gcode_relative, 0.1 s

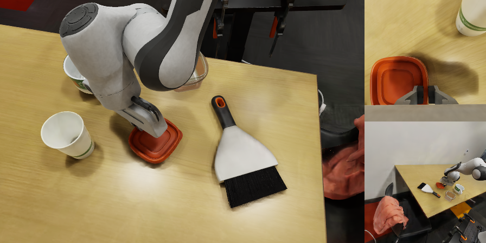R 595 -362 39, 13 15 -98, -61 -76 -20, 7. Camera 862 -252 552, -47 0 -89, 2 100 -1

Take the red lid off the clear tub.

G91 G1 X0.0 Y0.3 Z-3.7 A0.0 B0.0 C0.0 S0.0
